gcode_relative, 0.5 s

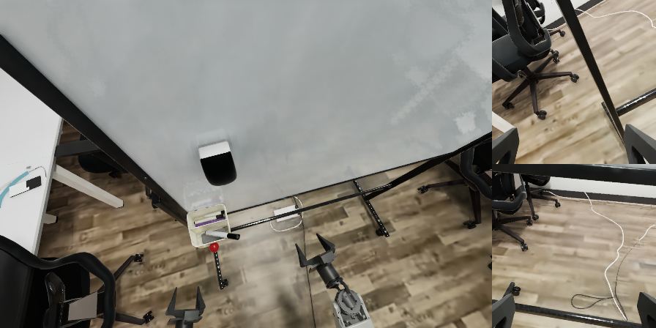R 647 -200 790, 95 17 -27, 19 -98 4, 89. L 591 276 739, 94 -10 -33, -23 -89 -40, 76. Base. Camera 624 61 1588, 45 -12 -89, -23 -97 2

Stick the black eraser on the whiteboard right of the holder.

T1 G91 G1 X18.2 Y45.2 Z102.4 A3.0 B-9.2 C3.8 S89.3
T2 G91 G1 X-10.9 Y-15.4 Z69.5 A5.4 B-6.3 C-9.3 S68.7
